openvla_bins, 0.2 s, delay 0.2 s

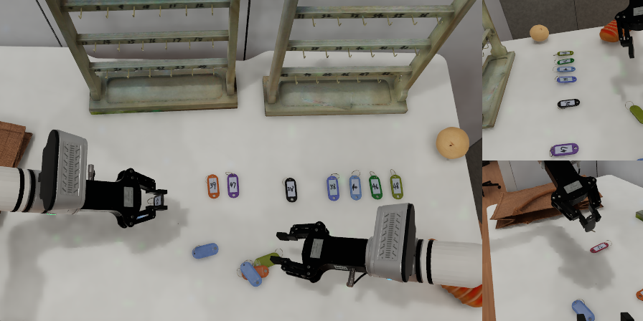R 65 138 723, -86 2 51, 27 -83 49, 36. L -133 64 745, 74 11 66, 5 98 -22, 21. Camera 866, 4 -36 -93

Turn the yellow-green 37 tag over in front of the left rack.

130 130 135 133 144 116 149 123 126 137 144 117 149 64
